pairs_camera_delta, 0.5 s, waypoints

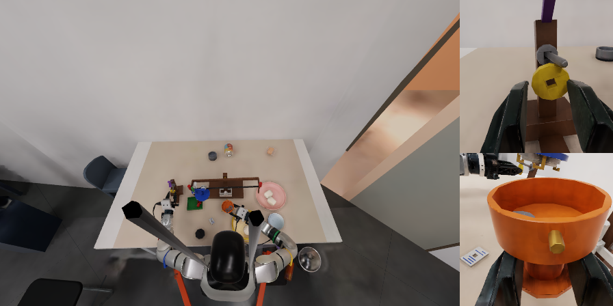R -8 311 986, -88 -31 35, 43 -84 34, 32. L -351 243 1058, -2 -82 57, 100 -2 2, 31. Camera 1077, 0 -63 -78

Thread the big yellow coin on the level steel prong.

R: position x=+0 y=+0 z=+0 rotation rx=-0.1 ry=+0.1 rz=+0.0 grip=-32 | L: position x=+1 y=-1 z=-1 rotation rx=+0.3 ry=-0.2 rz=-0.1 grip=-31
